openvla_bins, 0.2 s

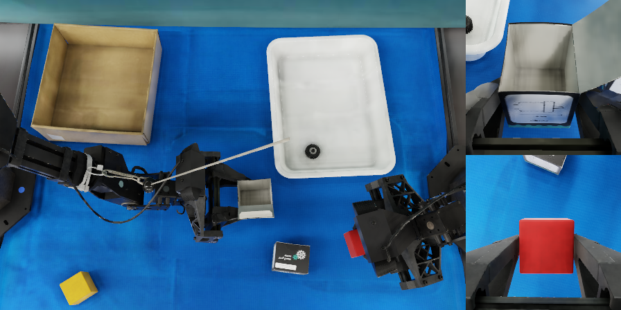R 207 132 661, -38 36 85, -25 -93 28, 40. L 33 76 752, 96 8 28, 4 91 -41, 47. Camera 801, -1 -30 -95

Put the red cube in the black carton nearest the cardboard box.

111 112 128 128 133 143 126 128 130 133 142 129 136 156
